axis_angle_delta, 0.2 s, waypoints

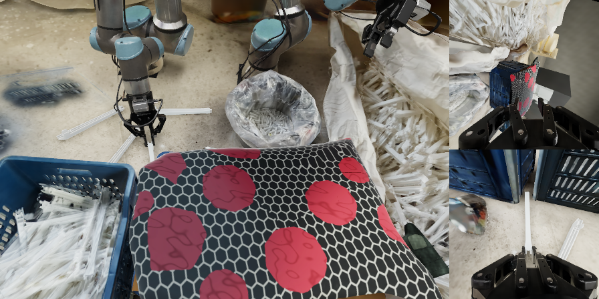R 403 -113 35, 44 16 -89, 35 -94 0, 18. L 318 462 423, 89 -29 -36, 42 22 88, 49. Camera 924 147 842, -55 -1 -84, -11 99 6

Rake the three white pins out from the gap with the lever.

right position: 0.7 -2.1 -0.1; rotation: 0.00 -0.01 1.00 2.6; gripper: 0.0
left position: 0.1 0.0 0.0; rotation: 0.32 -0.59 0.74 0.2; gripper: 4.9
